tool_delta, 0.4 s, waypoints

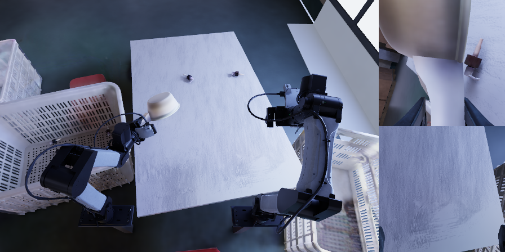R 344 612 435, 0 89 46, 100 -1 1, 98. L -208 808 554, 25 31 92, 35 85 -39, 32. Camera 1344, 2 83 55, 100 -2 0

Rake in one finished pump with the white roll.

R500500500 L570516563492521404468
